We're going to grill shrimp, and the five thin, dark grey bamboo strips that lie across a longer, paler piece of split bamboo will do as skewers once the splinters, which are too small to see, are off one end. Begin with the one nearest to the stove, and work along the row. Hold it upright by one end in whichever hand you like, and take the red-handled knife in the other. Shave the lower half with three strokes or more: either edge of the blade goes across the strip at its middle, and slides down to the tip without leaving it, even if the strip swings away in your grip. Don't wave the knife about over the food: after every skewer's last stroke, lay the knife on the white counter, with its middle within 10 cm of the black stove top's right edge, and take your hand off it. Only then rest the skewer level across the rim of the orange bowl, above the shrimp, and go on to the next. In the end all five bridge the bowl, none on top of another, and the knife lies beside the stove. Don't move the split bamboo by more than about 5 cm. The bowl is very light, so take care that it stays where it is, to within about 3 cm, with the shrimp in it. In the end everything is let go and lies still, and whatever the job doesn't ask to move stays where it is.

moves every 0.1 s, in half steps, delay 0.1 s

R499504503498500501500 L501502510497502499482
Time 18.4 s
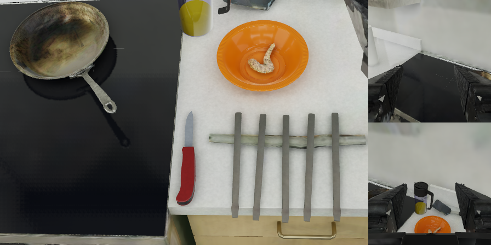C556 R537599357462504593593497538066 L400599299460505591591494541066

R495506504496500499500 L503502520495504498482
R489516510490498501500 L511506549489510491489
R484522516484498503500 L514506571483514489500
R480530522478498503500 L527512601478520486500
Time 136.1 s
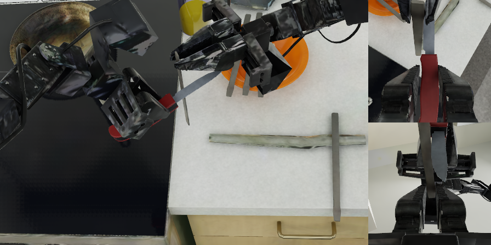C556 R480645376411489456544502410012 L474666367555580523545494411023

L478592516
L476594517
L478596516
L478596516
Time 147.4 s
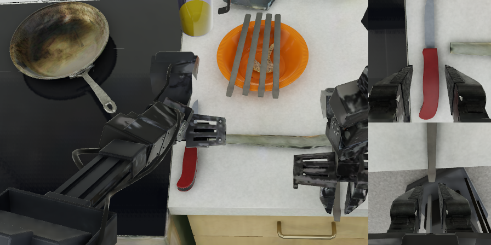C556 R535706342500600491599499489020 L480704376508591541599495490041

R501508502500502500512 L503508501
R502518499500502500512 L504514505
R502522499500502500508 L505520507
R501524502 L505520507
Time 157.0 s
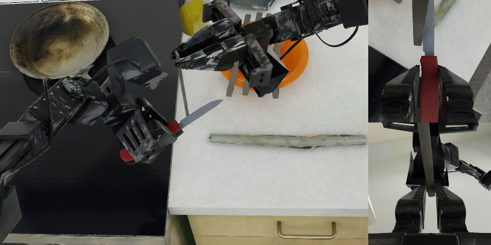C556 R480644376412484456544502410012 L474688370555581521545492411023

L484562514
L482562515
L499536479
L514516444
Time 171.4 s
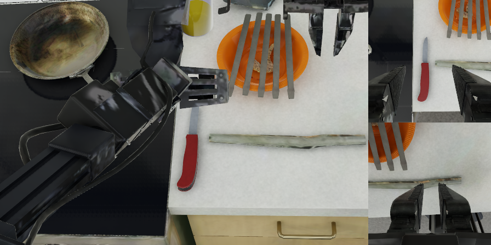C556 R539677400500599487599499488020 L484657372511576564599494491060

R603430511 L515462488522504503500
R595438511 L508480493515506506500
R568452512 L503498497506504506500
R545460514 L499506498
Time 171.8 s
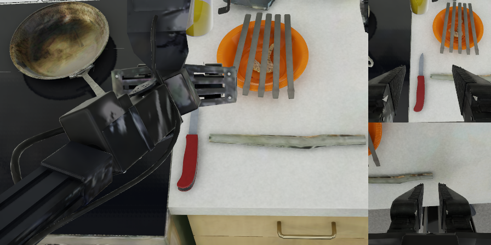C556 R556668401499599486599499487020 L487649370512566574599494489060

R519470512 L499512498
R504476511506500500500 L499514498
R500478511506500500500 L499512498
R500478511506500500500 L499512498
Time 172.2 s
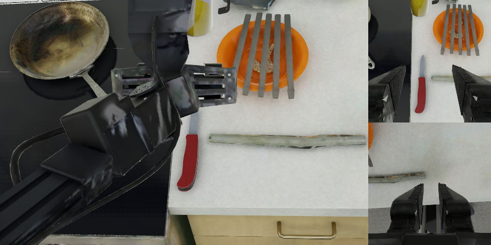C556 R561666401499599486599499486020 L487648370512565575599495489060

R499482509 L499512498
R499482509 L499512498
R498486507 L501510497
R500490506 L499512498
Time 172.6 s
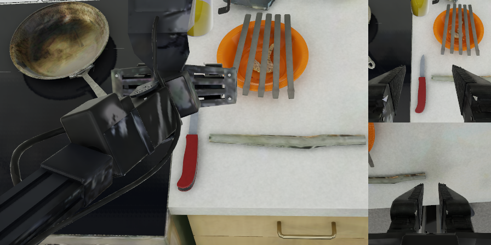C556 R561664402499599488599499486020 L487648370512565575599495489060

R499494503 L499510498
L499512498
L498508501
L498506501
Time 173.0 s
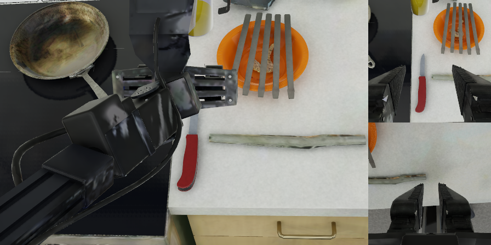C556 R561664403499599488599499486020 L487649370512566574599496489060

hold
hold
hold
hold
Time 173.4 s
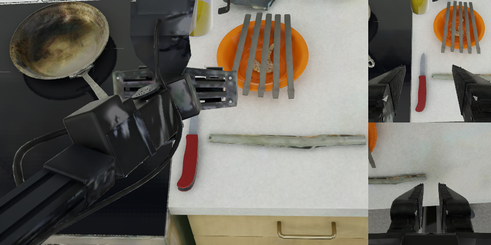C556 R561664403499599488599499486020 L487650370511566574599496489060

hold
hold
hold
hold
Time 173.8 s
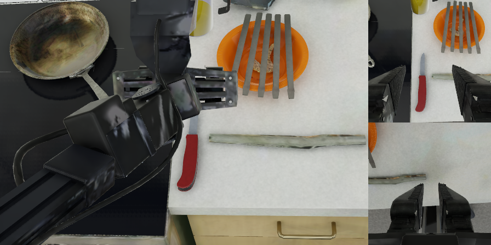C556 R561664403499599488599499486020 L487650370511566574599496489060

hold
hold
hold
hold
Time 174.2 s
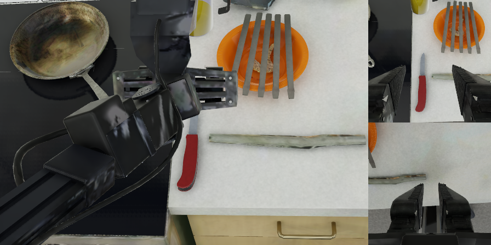C556 R561664403499599488599499486020 L487650370511566574599496489060

done
